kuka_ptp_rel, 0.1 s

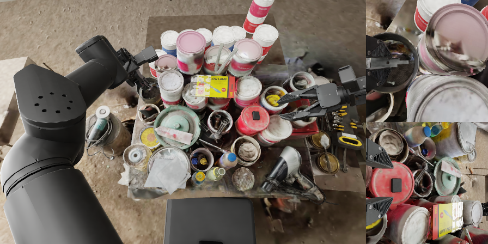R joints -33 -47 31 -101 -11 28 77, 463 -129 288, -3 71 -71, 100 4 0, 49. L joints 93 135 61 -53 51 19 -42, 586 400 164, 25 -21 -95, -84 -53 -11, 16. Camera 171 204 845, 35 2 -94, 9 -100 1

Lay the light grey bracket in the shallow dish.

R: PTP_REL {A1 -0.55, A2 0.49, A3 0.74, A4 -0.47, A5 0.37, A6 0.11, A7 0.33}
R: GRIP(49.9)
L: PTP_REL {A1 -2.53, A2 -4.72, A3 -0.51, A4 -6.86, A5 -0.65, A6 0.98, A7 1.77}
L: GRIP(0.9)
